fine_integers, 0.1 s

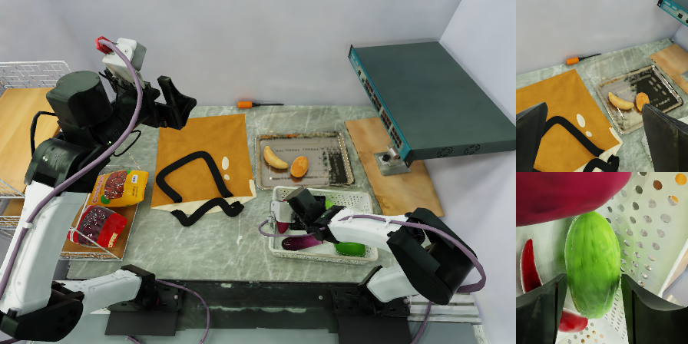R 269 -177 38, 63 5 -77, 78 -3 63, 50. L 311 171 465, 90 -41 -13, -40 -91 12, 88. Camera -150 -24 888, 55 3 -84, 2 -100 -2
26949,-17694,3805,18527,18383,7130,4972,31078,17092,46496,21010,-3257,17958,8760

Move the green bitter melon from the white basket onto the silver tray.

26863,-17794,3865,18545,18404,7015,2634,31077,17091,46504,21007,-3257,17960,8760
